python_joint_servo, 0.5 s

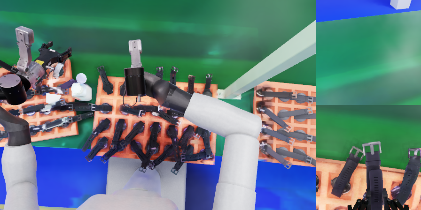R joints 73 13 -90 -79 147 27 -76, 452 6 80, 20 1 -98, 12 -99 2, 19. L joints -13 29 -5 -95 -14 54 -26, 566 314 148, 77 -24 -59, -28 -96 3, 71. Camera 244 -70 1010, 13 1 -99, 3 -100 0
right.servo_j([1.274, 0.228, -1.574, -1.385, 2.558, 0.477, -1.331])
right.gripper.move(0.019)
left.servo_j([-0.219, 0.511, -0.081, -1.653, -0.253, 0.934, -0.456])
left.gripper.move(0.071)

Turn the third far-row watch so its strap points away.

right.servo_j([1.240, 0.230, -1.570, -1.429, 2.521, 0.303, -1.359])
right.gripper.move(0.000)
